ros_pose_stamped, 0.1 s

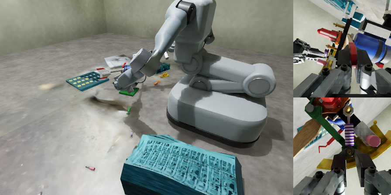R 424 -66 333, 80 48 -35, -16 74 65, 14. L 382 111 247, 30 -93 -22, 78 37 -50, 5. Camera -277 1069 770, 41 -73 -54, -87 -49 1
right_pose: {position: {x: 0.4242, y: -0.0661, z: 0.3333}, orientation: {x: 0.094, y: 0.815, z: 0.349, w: 0.452}}
right_gripper: {position: 0.0137}
left_pose: {position: {x: 0.3820, y: 0.1114, z: 0.2468}, orientation: {x: 0.275, y: 0.731, z: -0.489, w: 0.389}}
left_gripper: {position: 0.0049}

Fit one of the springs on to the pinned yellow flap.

right_pose: {position: {x: 0.4271, y: -0.0663, z: 0.3339}, orientation: {x: 0.087, y: 0.824, z: 0.352, w: 0.436}}
right_gripper: {position: 0.0000}
left_pose: {position: {x: 0.3818, y: 0.1115, z: 0.2467}, orientation: {x: 0.275, y: 0.731, z: -0.488, w: 0.389}}
left_gripper: {position: 0.0000}
